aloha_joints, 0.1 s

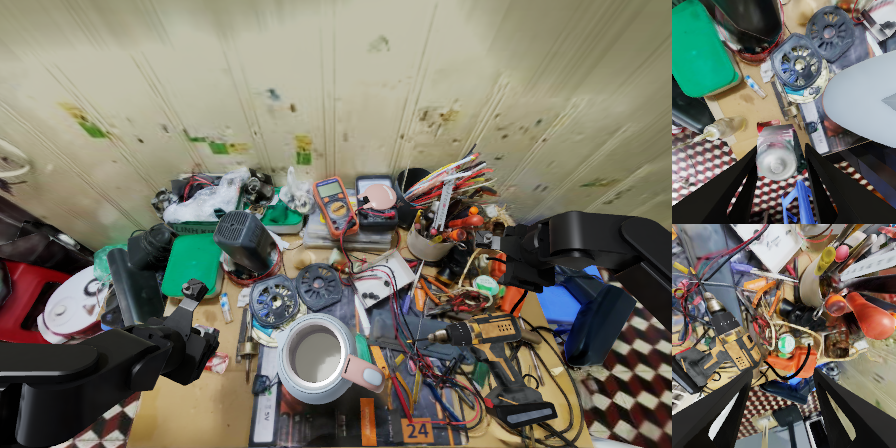R joints -6 47 21 -98 -29 52 70, 424 -322 209, 14 3 -99, 95 -28 13, 70. L joints 38 -65 -110 132 71 57 -21, 281 265 208, 24 -9 -97, -34 -94 1, 48. Torso joints 40. Base. Camera 219 27 730, 50 0 -86, -1 -100 0
[0.660, -1.127, -1.924, 2.296, 1.243, 1.000, -0.364, 0.48, -0.107, 0.827, 0.365, -1.706, -0.506, 0.915, 1.218, 0.70, 0.040, 0.000, 0.000, 0.000]

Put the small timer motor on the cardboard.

[0.590, -1.127, -1.900, 2.271, 1.280, 1.018, -0.265, 0.05, -0.142, 0.830, 0.419, -1.685, -0.488, 0.949, 1.213, 0.72, 0.040, 0.000, 0.000, -0.001]
